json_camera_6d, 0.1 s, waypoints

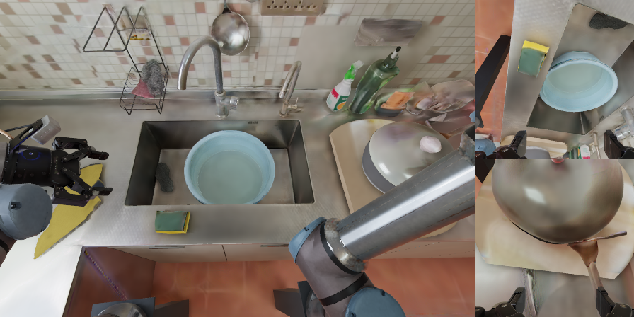R 744 -66 683, -29 49 82, -16 -87 47, 81. L -294 33 533, 66 14 74, -33 -83 45, 88. Camera 748, 1 -48 -88
{"right": {"position": [0.744, -0.066, 0.683], "rotation": [-0.944, 0.001, -0.329, -0.163, -0.869, 0.467], "gripper": 0.081}, "left": {"position": [-0.294, 0.033, 0.533], "rotation": [-0.678, 0.541, 0.497, -0.331, -0.829, 0.451], "gripper": 0.088}}

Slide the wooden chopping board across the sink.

{"right": {"position": [0.747, -0.056, 0.667], "rotation": [-0.947, -0.054, -0.318, -0.110, -0.873, 0.475], "gripper": 0.085}, "left": {"position": [-0.294, 0.033, 0.533], "rotation": [-0.678, 0.539, 0.500, -0.326, -0.830, 0.453], "gripper": 0.088}}
